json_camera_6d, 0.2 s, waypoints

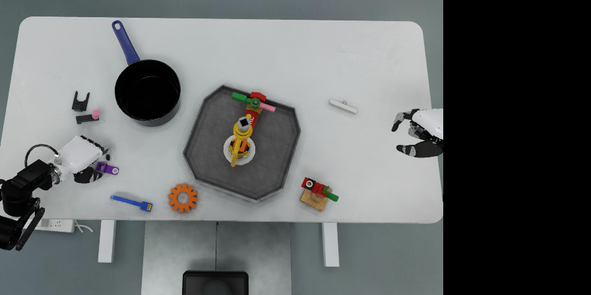R 390 -21 873, -70 28 66, -16 -96 23, 32, tips -54 111 197, -55 179 187, -64 128 153, -84 130 144, -104 131 134. L -316 52 1054, 46 41 79, 42 -88 21, 38, tips 39 122 193, 43 186 194, 56 131 159, 76 135 150, 96 137 141. Camera 993, 0 -24 -97
{"right": {"position": [0.390, -0.021, 0.873], "rotation": [-0.696, -0.055, -0.716, -0.162, -0.959, 0.231], "gripper": 0.032, "thumb": [-0.054, 0.111, 0.197], "index": [-0.055, 0.179, 0.187], "middle": [-0.064, 0.128, 0.153], "ring": [-0.084, 0.130, 0.144], "little": [-0.104, 0.131, 0.134]}, "left": {"position": [-0.316, 0.052, 1.054], "rotation": [-0.782, -0.229, 0.580, 0.417, -0.883, 0.214], "gripper": 0.038, "thumb": [0.039, 0.122, 0.193], "index": [0.043, 0.186, 0.194], "middle": [0.056, 0.131, 0.159], "ring": [0.076, 0.135, 0.150], "little": [0.096, 0.137, 0.141]}}

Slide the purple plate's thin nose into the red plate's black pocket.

{"right": {"position": [0.390, -0.021, 0.873], "rotation": [-0.695, -0.055, -0.717, -0.163, -0.959, 0.231], "gripper": 0.037, "thumb": [-0.054, 0.112, 0.197], "index": [-0.055, 0.179, 0.187], "middle": [-0.064, 0.128, 0.153], "ring": [-0.084, 0.130, 0.144], "little": [-0.104, 0.131, 0.134]}, "left": {"position": [-0.316, 0.054, 1.055], "rotation": [-0.781, -0.229, 0.580, 0.419, -0.882, 0.217], "gripper": 0.044, "thumb": [0.039, 0.123, 0.193], "index": [0.043, 0.185, 0.194], "middle": [0.056, 0.131, 0.159], "ring": [0.076, 0.134, 0.150], "little": [0.096, 0.137, 0.141]}}
